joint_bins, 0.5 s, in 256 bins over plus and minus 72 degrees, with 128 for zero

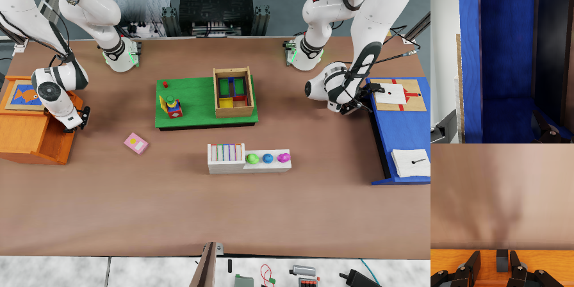R joints -8 8 -8 -147 -43 153 -65, 423 -690 59, -2 -34 -94, 100 -3 -1, 42. L joints 10 12 -11 -158 88 98 -81, 310 777 139, 0 98 -20, 0 -20 -98, 89. Camera 853 32 1049, -32 -1 -95, 0 100 -1

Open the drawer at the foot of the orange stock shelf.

128 128 128 128 128 128 128 119 128 129 128 128 129 128 127 255
